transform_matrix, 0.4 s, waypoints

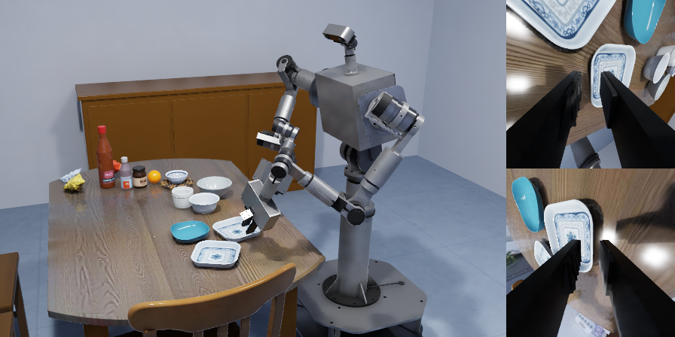R 338 52 75, 52 14 -84, -81 -21 -54, 22. L 432 202 80, 15 -52 -84, 21 -81 54, 22. Camera 949 1680 858, -32 -88 -34, -94 34 0
right matrix: 0.256 -0.814 0.521 0.338 -0.967 -0.212 0.144 0.052 -0.007 -0.540 -0.841 0.075; gripper: 0.022
left matrix: 0.967 0.210 0.146 0.432 0.255 -0.813 -0.523 0.202 0.009 0.543 -0.840 0.080; gripper: 0.022

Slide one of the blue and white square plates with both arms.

right matrix: 0.250 -0.815 0.522 0.368 -0.968 -0.209 0.138 0.047 -0.004 -0.540 -0.842 0.029; gripper: 0.021
left matrix: 0.967 0.210 0.147 0.434 0.256 -0.813 -0.523 0.168 0.010 0.544 -0.839 0.031; gripper: 0.020
